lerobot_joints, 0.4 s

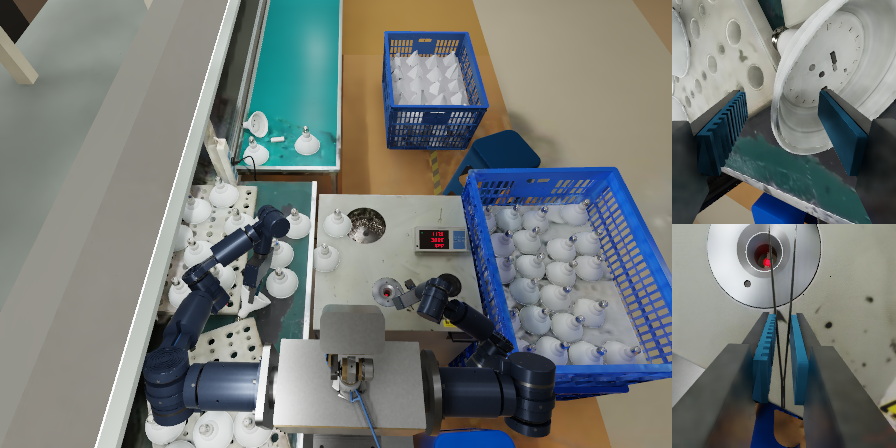R joints 128 -84 35 108 29 -107 -141, 368 -217 94, 25 14 -96, 46 -89 -2, 9. L joints -143 -87 151 -67 -70 127 -139, 334 317 166, -58 21 -78, 78 -13 -61, 43. Camera -137 19 1407, 52 2 -85, 2 -100 0
{"right_j1.pos": 128.4, "right_j2.pos": -84.0, "right_j3.pos": 34.8, "right_j4.pos": 107.6, "right_j5.pos": 29.2, "right_j6.pos": -107.4, "right_j7.pos": -141.3, "right_grip.pos": 10, "left_j1.pos": -143.4, "left_j2.pos": -87.0, "left_j3.pos": 150.5, "left_j4.pos": -66.8, "left_j5.pos": -69.9, "left_j6.pos": 127.4, "left_j7.pos": -139.2, "left_grip.pos": 47}

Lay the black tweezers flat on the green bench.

{"right_j1.pos": 134.6, "right_j2.pos": -95.6, "right_j3.pos": 29.3, "right_j4.pos": 105.0, "right_j5.pos": 32.7, "right_j6.pos": -107.6, "right_j7.pos": -143.8, "right_grip.pos": 3, "left_j1.pos": -142.7, "left_j2.pos": -86.5, "left_j3.pos": 150.7, "left_j4.pos": -67.8, "left_j5.pos": -69.9, "left_j6.pos": 127.2, "left_j7.pos": -139.7, "left_grip.pos": 46}
